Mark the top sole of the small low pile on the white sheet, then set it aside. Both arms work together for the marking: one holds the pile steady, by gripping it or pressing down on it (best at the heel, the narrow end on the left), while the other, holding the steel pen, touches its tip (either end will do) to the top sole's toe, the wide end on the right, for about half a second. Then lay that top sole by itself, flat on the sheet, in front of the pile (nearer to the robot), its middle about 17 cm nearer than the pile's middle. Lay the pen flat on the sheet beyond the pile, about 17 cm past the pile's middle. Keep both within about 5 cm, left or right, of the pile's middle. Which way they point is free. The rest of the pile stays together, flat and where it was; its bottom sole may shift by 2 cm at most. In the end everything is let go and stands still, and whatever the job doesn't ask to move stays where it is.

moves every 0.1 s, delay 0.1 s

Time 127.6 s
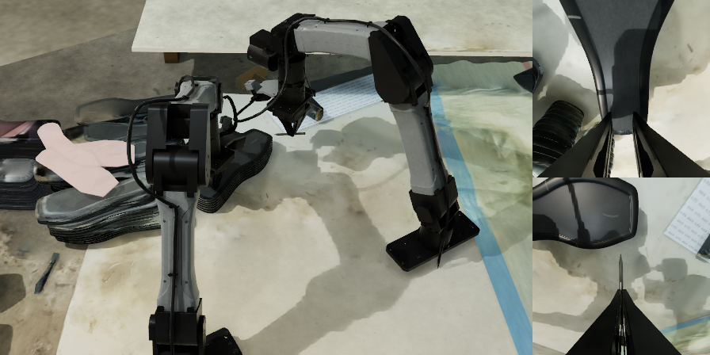C546 R515722500504600494556503583004 L472735472500600500582500443029

R480492512503502500497 L499504494
R483493510502501499497 L498504494
R483495509502501499497 L499504494
R485496508502501499497 L499504494
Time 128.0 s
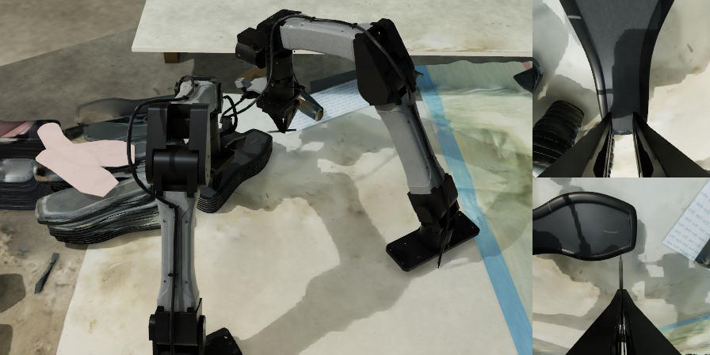C546 R511723502507600493557502582004 L472735472500600500582500443029

R486495508502501499497 L499504494
R486494508 L498504494
R486495508502501500497 L499504494
R488494506 L498504494
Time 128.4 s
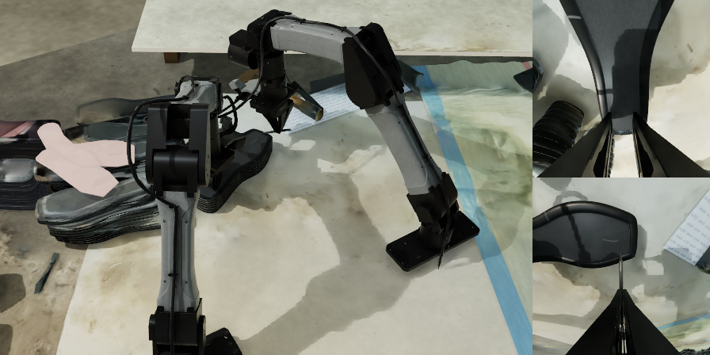C546 R509724504509599491558502582004 L472735472500600500582500443029

R490493505 L498504494
R492492503503500501497 L499504494
R493491503503500501497 L499504494
R493491503503500501497 L498504494
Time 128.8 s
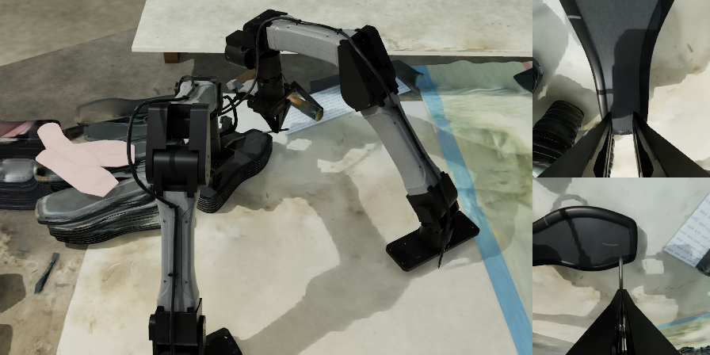C546 R508724505510599491558502581004 L472735472500600500582500443029

R495493502503500501497 L498504494
R497497501 L498504494
R499499501 L499504494
L499504494
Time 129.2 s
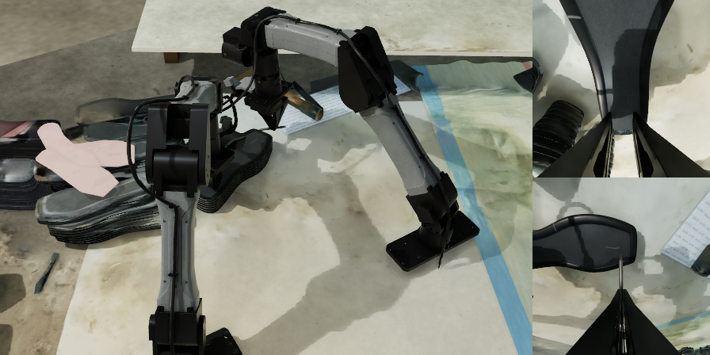C546 R507723505510599493558500581004 L472735472500600500582500443029

L498504494
L499504494
L498504494
L498504494
L499504494
R499505499 L498504494
R499510498 L499504494
R500514497 L499504494
R503515494 L498504494
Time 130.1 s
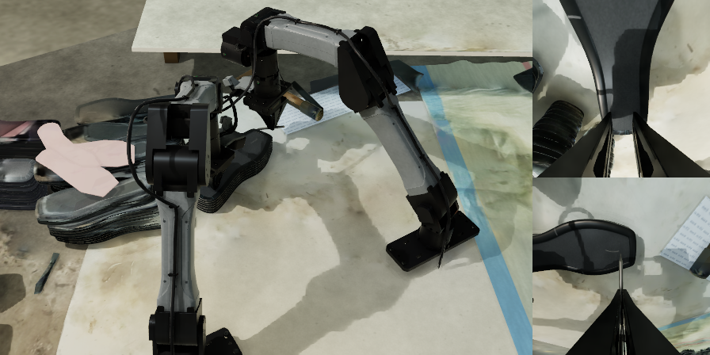C546 R506724506509599494558500581004 L472735472500600500582500443029

R503513494 L498504494
R503512494 L499504494
R503511495 L499504494
R503510495 L499504494
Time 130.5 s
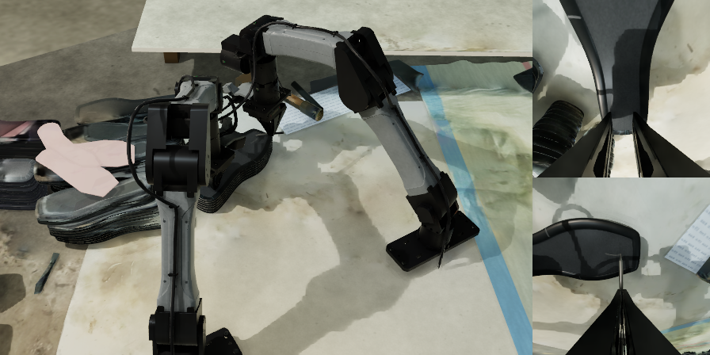C546 R506728505509599494558500582004 L472735472500600500582500443029

R503508495 L498504494
R504506495 L498504494
R504506495 L499504494
R504506495 L498504494
R504505495 L499504494
R504505495 L499504494
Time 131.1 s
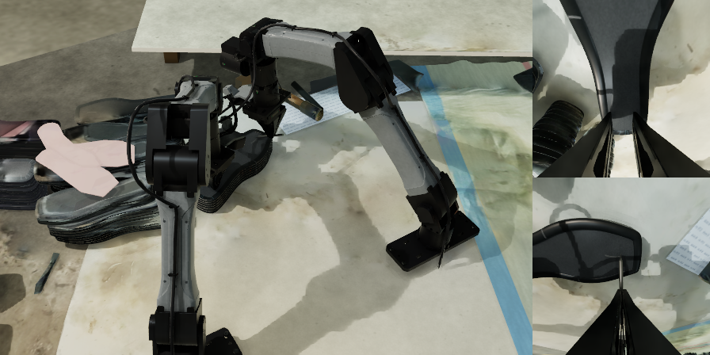C546 R505728505509599494558500581004 L472735472500600500582500443029

R503505495 L498504494
R503504495 L498504494
R503504495 L498504494
R503504496 L498504494
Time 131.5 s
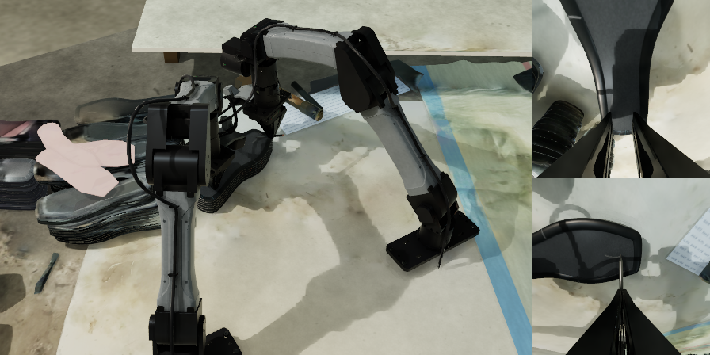C546 R506729505509599495558499581004 L472735472500600500582500443029

R502504497 L498504494
R502504497 L498504494
R502504497 L498504494
R502504497 L499504494
R502504497 L498504494
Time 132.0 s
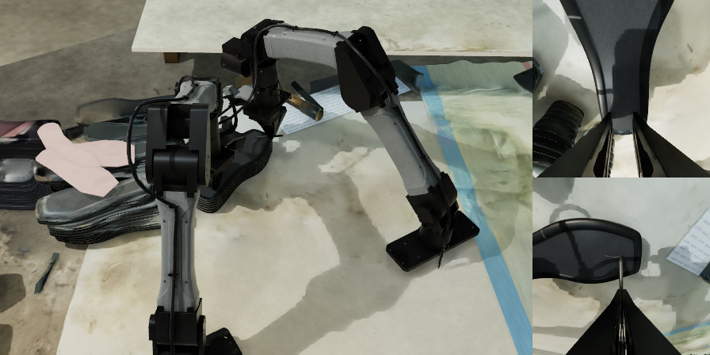C546 R506729505509600495558499581004 L472735472500600500582500443029

R502503497 L498504494
R502504497 L499504494
R502503497 L498504494
R502503497 L498504494
R502503497 L498504494
R498493501501504505497 L499504494
R494483504504508511497 L499504494
R484480513504510513497 L498504494
R473477523505510515497 L498504494
R461473532507510518497 L498504494
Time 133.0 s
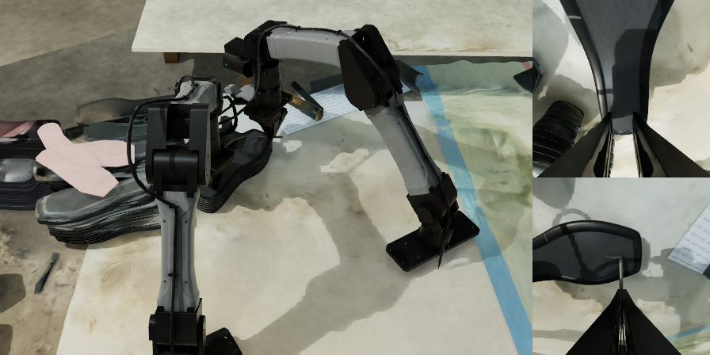C546 R503727505502600497563501578004 L472735472500600500582500443029

R469479527505508514497 L499504494
R472492527504508513497 L498504494
R469499531505509514497 L498504494
R463501536506510516497 L499504494
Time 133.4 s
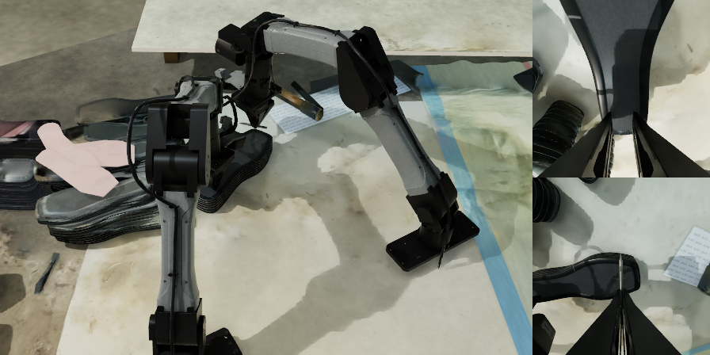C546 R493726512490599504567504574004 L472735472500600500582500443029

R474497528504508512497 L499504494
R475500526503508512497 L498504494
R472504529505509514497 L498504494
R467509533506510516497 L499504494
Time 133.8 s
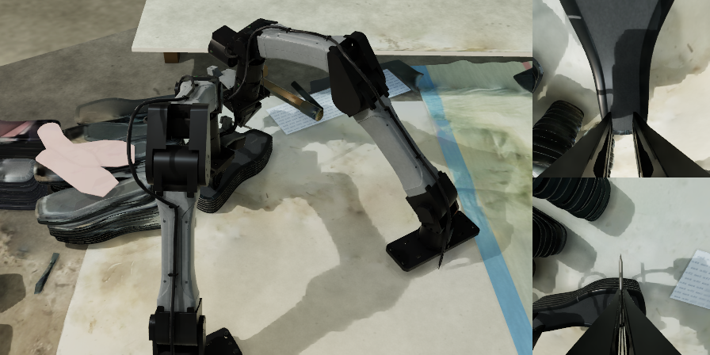C546 R484731519480597510571508570004 L472735472500600500582500443029

R479506524503508511497 L499504494
R485513518501508509497 L498504494
R485514517502508510497 L498504494
R486517516502507510497 L499504494
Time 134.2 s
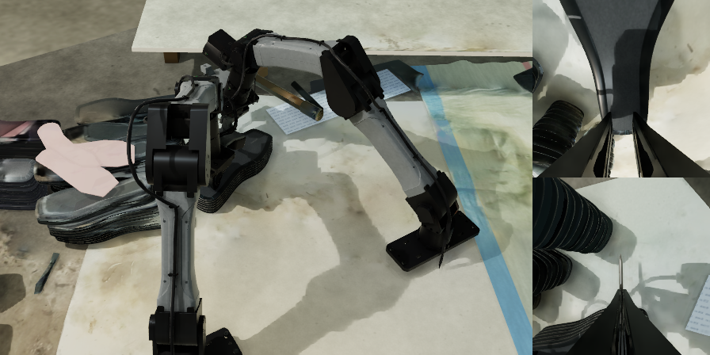C546 R476736525470594517575512565004 L472735472500600500582500443029

R490517512501507508497 L499504494
R492514511500506507497 L498504494
R493509509500504505497 L498504494
R494506508500503504497 L498504494
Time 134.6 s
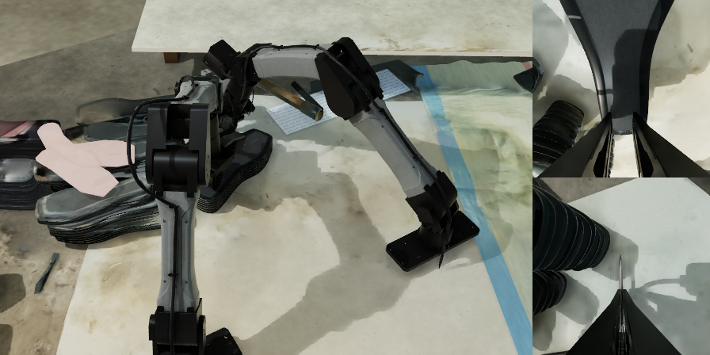C546 R474742527466592520577515562004 L472735472500600500582500443029

R494505508500502504497 L498504494
R495505508500502504497 L498504494
R495505507500502503497 L498504494
R495505507500501503497 L498504494
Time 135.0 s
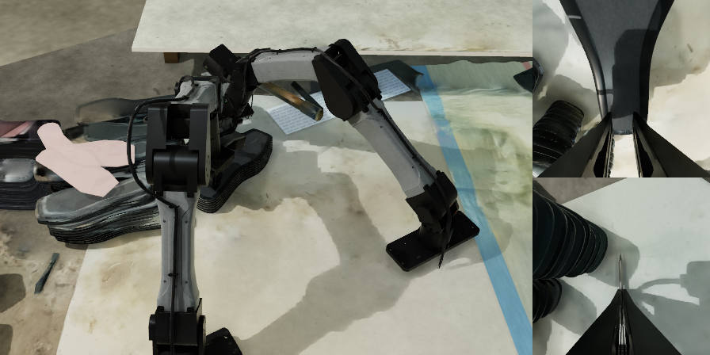C546 R473745527464591521578517560004 L472735472500600500582500443029

R494505507500501503497 L499504494
R496504507 L499504494
R497503506 L498504494
R498503506 L498504494
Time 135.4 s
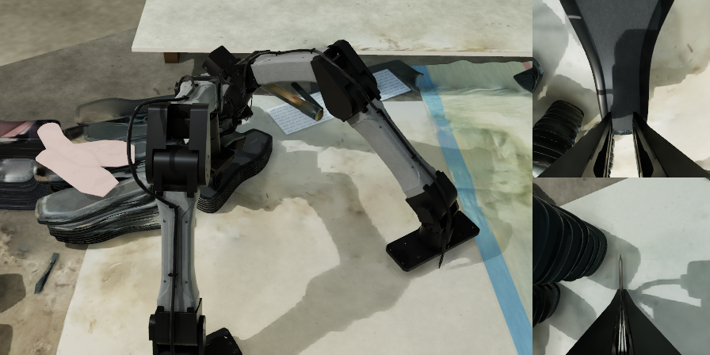C546 R472745528463590522578517560004 L472735472500600500582500443029

R498503506 L498504494
R498503506 L499504494
R498503506 L498504494
R497503504 L498504494
R498503503 L498504494
R499503502 L498504494
R500503502 L499504494
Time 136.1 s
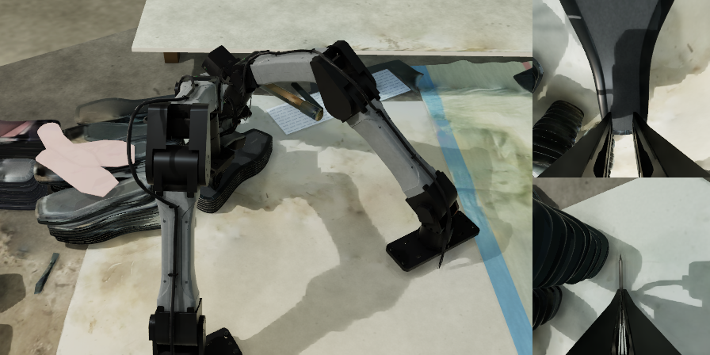C546 R471745528462590522578518560004 L472735472500600500582500443029

R500503502 L499504494
R501503502 L498504494
R502503501 L498504494
R502503501 L498504494
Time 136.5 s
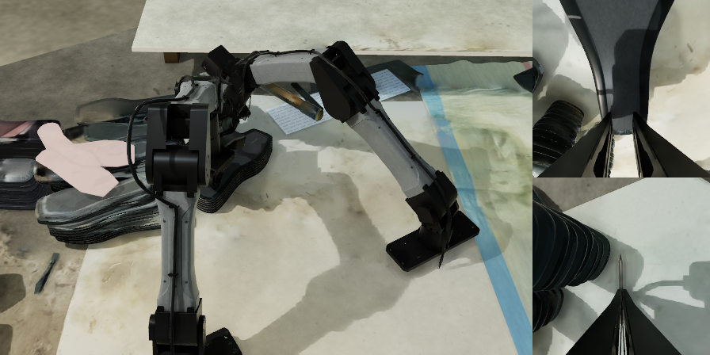C546 R471745529461590521578519560004 L472735472500600500582500443029

R503503501 L499504494
R502503501 L499504494
R502503501 L498504494
R502503501 L498504494
R502503501500501499519 L499504494
R502503501500501499519 L499504494
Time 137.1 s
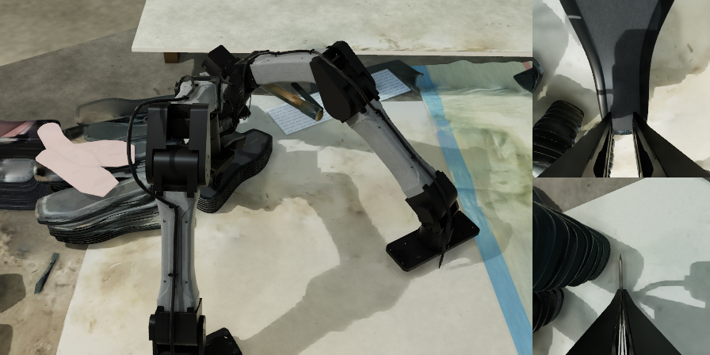C546 R470745528461590521577520560006 L472735472500600500582500443029

R503503501500501499513 L498504494
R505504501 L498504494
R505504501 L499504494
R505504501 L499504494
R508494500 L498504494
R512483498 L498504494
R518470496 L499504494
R523457495 L499504494
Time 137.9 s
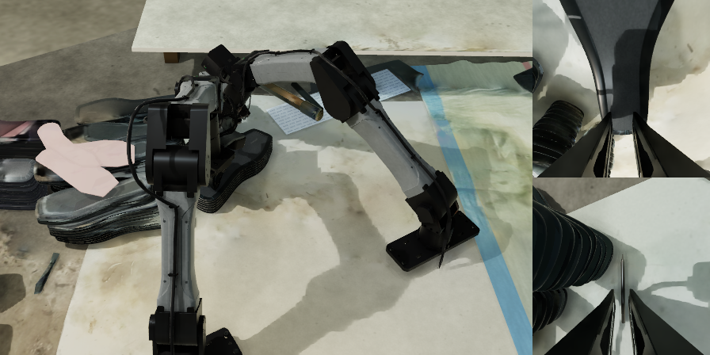C546 R471745528461590520577520560021 L472735472500600500582500443029

R523445494 L498504494
R520434494504498503500 L498504494
R517424493507496506500 L499504494
R505426497509495509500 L499504494
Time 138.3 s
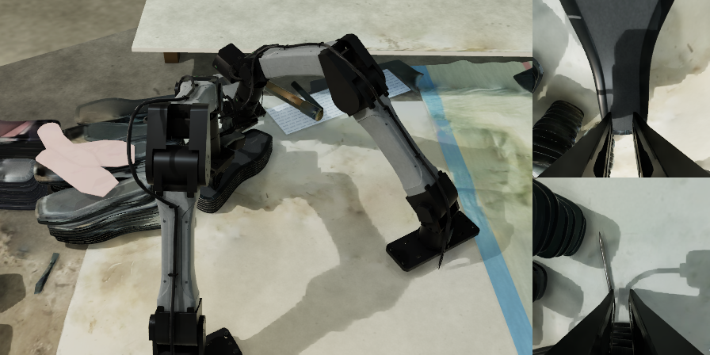C546 R484743524472595516581515556021 L472735472500600500582500443029

R504422497509494510500 L499504494
R512426493509493508500 L499500495
R521427489509493507500 L499496496
R523425489510492507500 L500492498
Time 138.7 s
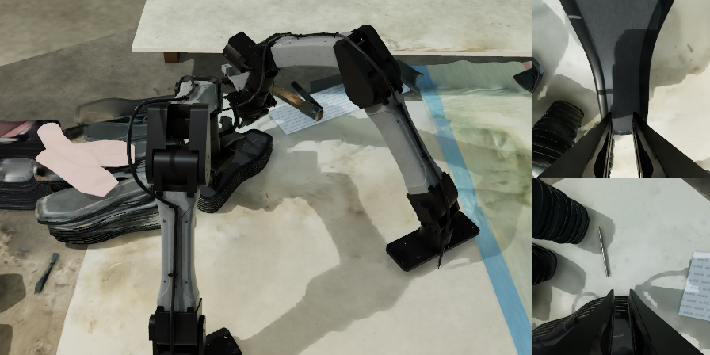C546 R491734522472594517580513558021 L472735472500600500582500443029

R524426489510492507500 L504486505498499500518
R526431488510491507500 L508480515499499500518
R528437487510491506500 L512475528504499500510
R530441486510491506500 L515479533506499500520
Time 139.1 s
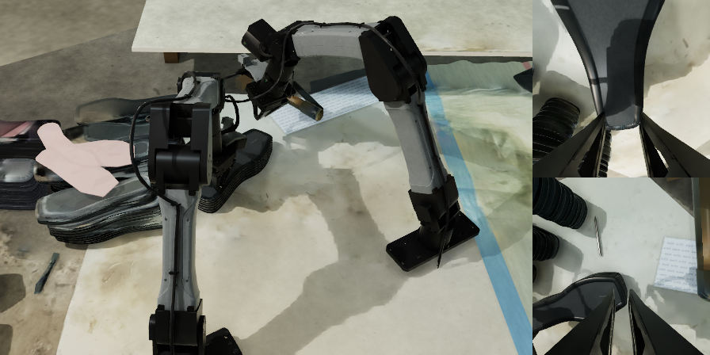C546 R502724519473594519578510561021 L474733473500600494583497444047

R530442485510491506500 L516485534505499500519
R531444484510491505500 L516492534504499500509
R530444485510490505500 L512500528503499500519
R527446486510490506500 L509502523504499500519
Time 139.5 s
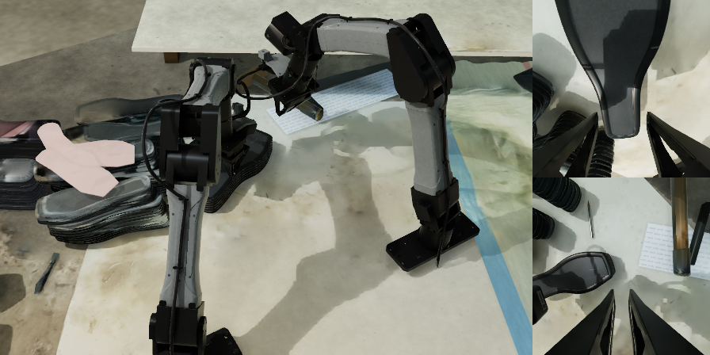C546 R515717514475595519576507565021 L479733482499600495582498443075

R522450488510491506500 L506502517504499500509
R517454489510492506500 L505499515504499500500
R509459491509492507500 L504496514504499500500
R507460492508493506500 L503494513504499500500
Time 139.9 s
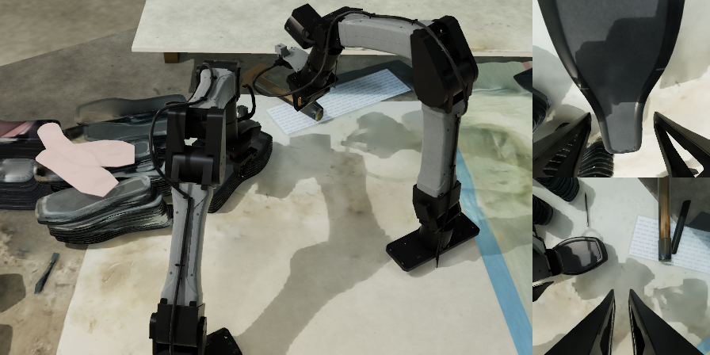C546 R523712512475595521573504568021 L481737484499600494583497444084

R506460492508493506500 L502494511504499500500
R505460492508493507500 L501493510504499500500
R504459494509494507500 L501493509504499500500
R503461493508494507500 L501494509504499500500
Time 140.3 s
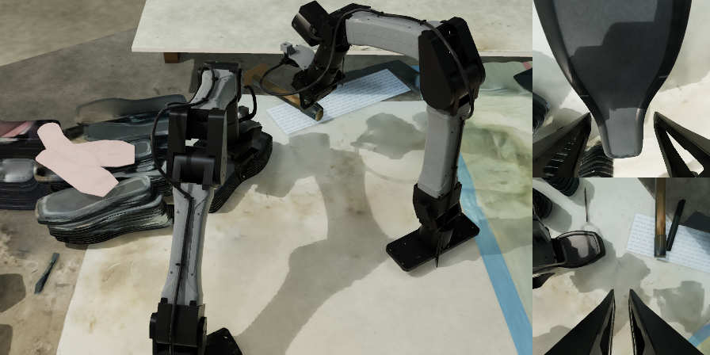C546 R526709511476595521572502570021 L481737484499600494583497444084

R502462493508494507500 L501495509504500500500
R503462493508494507500 L501496508504500500500
R502462493508494507500 L501496508503500500500
R500464494508495507500 L501496506
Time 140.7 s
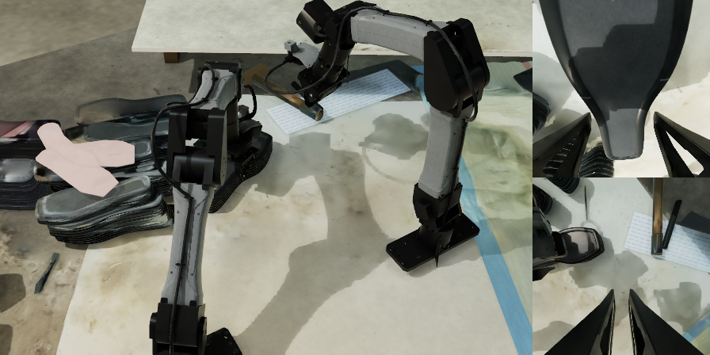C546 R528708510477595521571501571021 L481737485499600496583498444084

R497466495508495508500 L501496505
R496467495508496508500 L501495505
R496468495508496508500 L501494506
R496468495507496508500 L501494505
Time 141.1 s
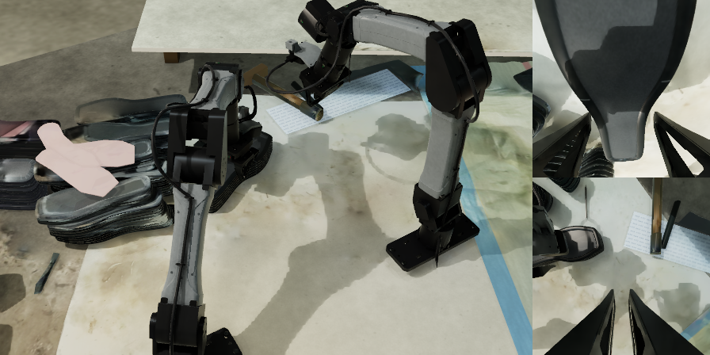C546 R529707510477595522570501571021 L481738485499600495583498444084

R496468495507496508500 L501494505
R496470496507496507500 L500495504
R496477497505497506500 L500496503
R495485498503498504500 L500498501
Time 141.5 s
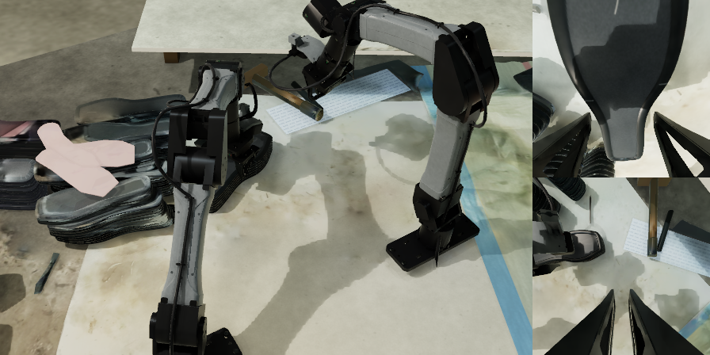C546 R529702509473593526569499573021 L481737487500600497583499444084

R495492499501499503500
R496495500
R497495501
R497495501
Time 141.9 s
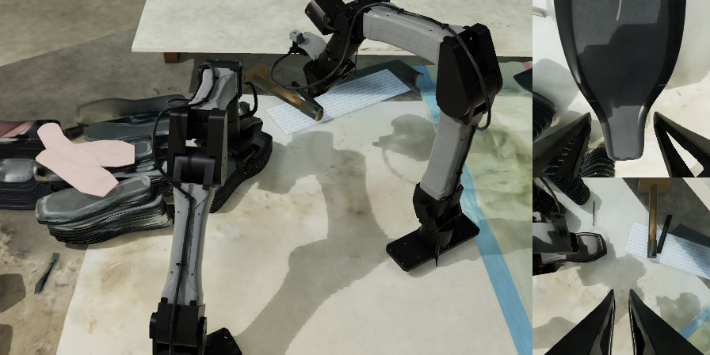C546 R529700509471592526568500573021 L482736487500600498583499444084

R498496501
R499498501
hold
hold
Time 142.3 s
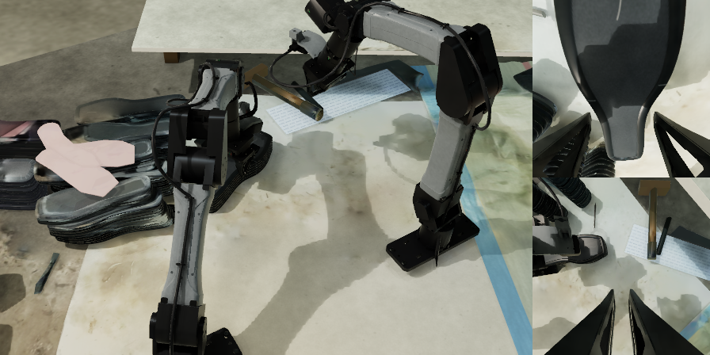C546 R528700509470592527568500573021 L482736487500600498583499444084

hold
L500500499500500500465
L500500499500500500465
L499500499500500500482
L499500499500500500483
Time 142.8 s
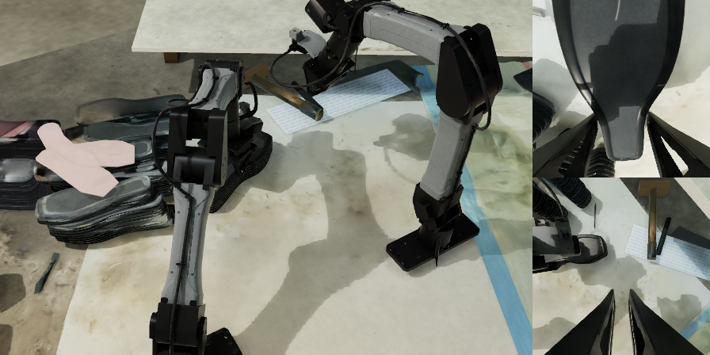C546 R528700509470592527568500573021 L482737487500600498583499444066

L499500499500500500483
L500492498
L500483498
L507468488
L514453480
L521454473504500499490
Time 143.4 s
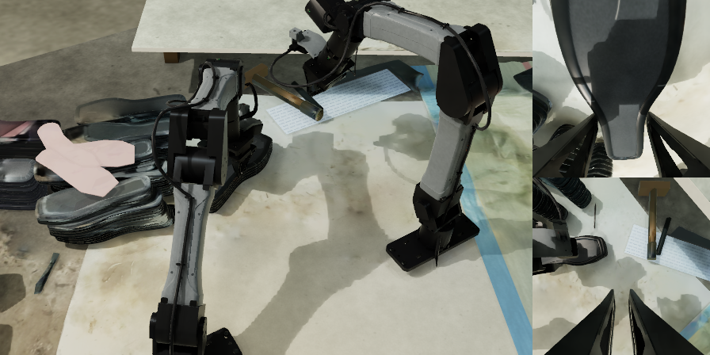C546 R528700509470592527568500573021 L482735483499600493583497445066

L525460469506500499490
L524472468506499499490
L523487469505498499490
L521495468504498499490
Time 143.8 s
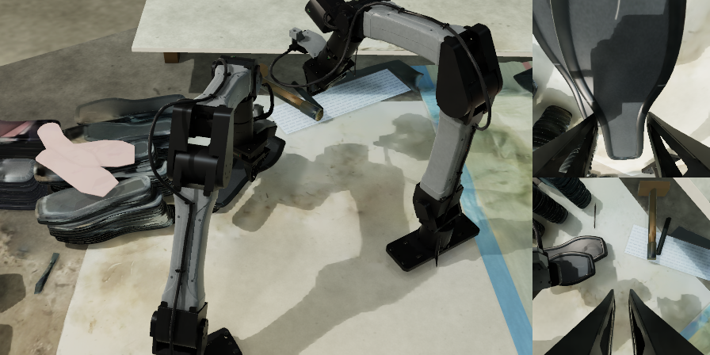C546 R528700509470592527568500573021 L491727470498600495582498443066

L520498468503498499490
L520502471504498499490
L520506474505498498490
L518509474504498498490
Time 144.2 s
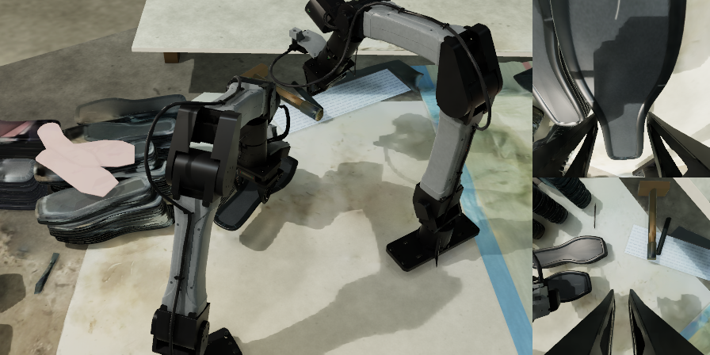C546 R528700509470592527568500573021 L496731460498600495582499443066

L514513479503498499490
L511514487503498499490
L509513493504498498490
L507509496504498498490
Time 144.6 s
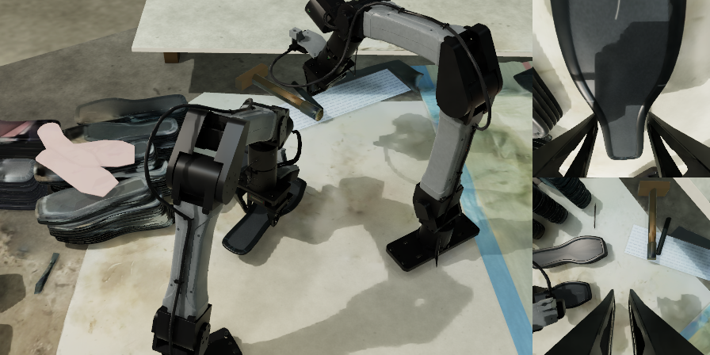C546 R528700509470592527568500573021 L501740451497600495582499443066

L507505497503499498490
L506499500504499498490
L506499503504499498490
L504499504504499498490
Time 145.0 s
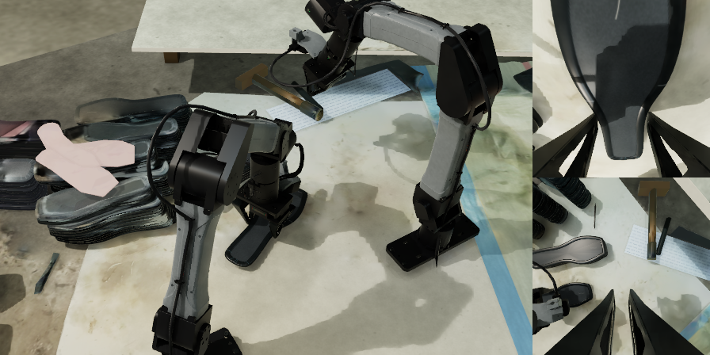C546 R528700509470592527568500573021 L501745449497600495583499444066

L504499505504500498490
L504500504503500498490
L504502504
L504502503
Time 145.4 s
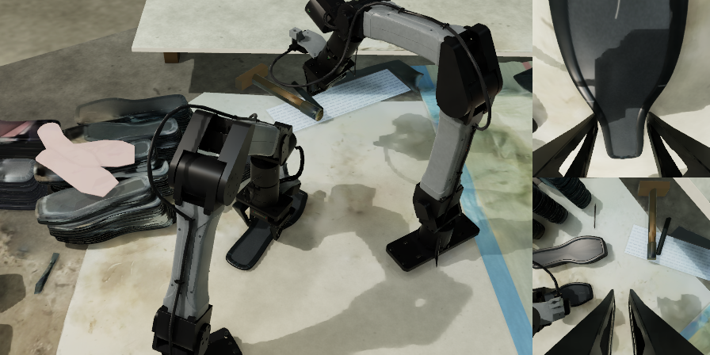C546 R528700509470592527568500573021 L501746449498600496583500445066

L504502503
L503502503
L503502503
L503502503
L503502503
L503502503
L503502503
L503502503
L503502503
L503502503
L503502503
L503502503
L503502503
L503502503501500499531
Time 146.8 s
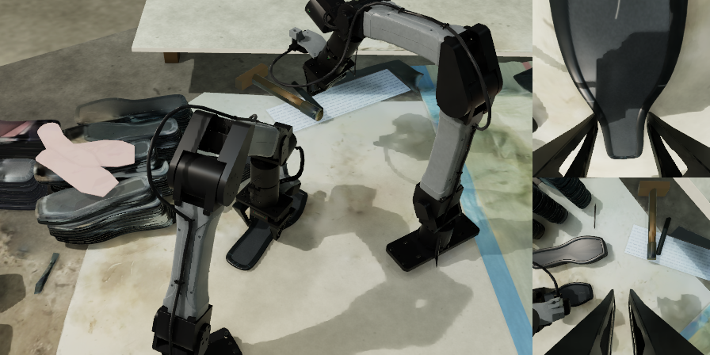C546 R528700509470592527568500573021 L502746449498600497583500445066

L503502503501500499531
L503502501500500499521
L501502498
L501502498
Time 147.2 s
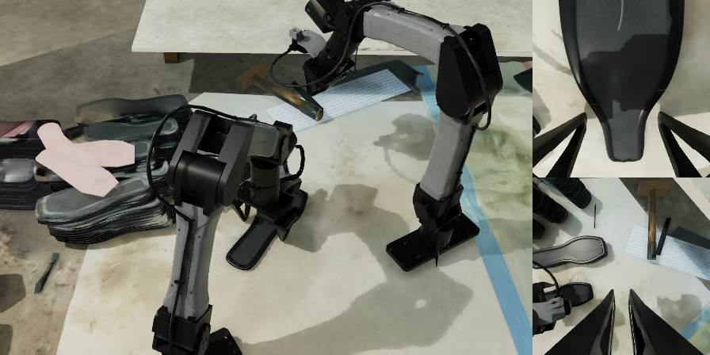C546 R528700509470592527568500573021 L502746450499600499583500445096

L501502498
L501497499
L500491500
L497478501
L496464503
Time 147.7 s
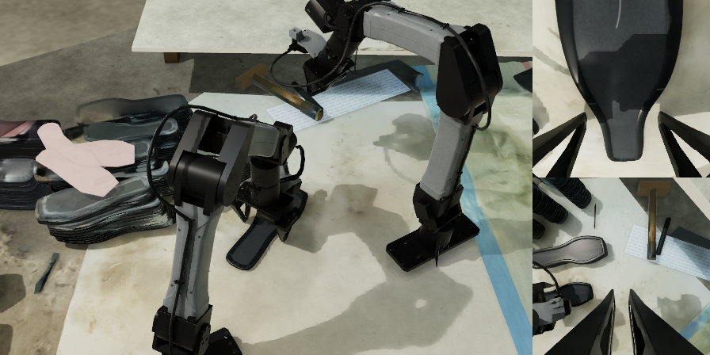C546 R528700509470592527568500573021 L502746449498600497583500445096

L493449508504500498500
L491438512508501497500
L484432510509501496500
L479432509509501496500
